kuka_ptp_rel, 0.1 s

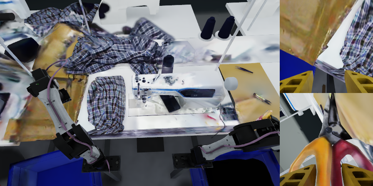R joints -87 111 64 -1 -66 67, 179 -660 129, 93 -21 -30, -18 44 -88, 31. L joints 34 85 95 -80 1 3, 258 421 260, 28 17 -95, 51 -86 0, 40. Camera -174 21 976, 55 0 -84, -3 -100 -2

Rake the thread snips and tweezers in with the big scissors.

R: PTP_REL {A1 0.01, A2 0.01, A3 0.00, A4 -0.01, A5 0.19, A6 -0.08}
R: GRIP(0.0)
L: GRIP(39.1)
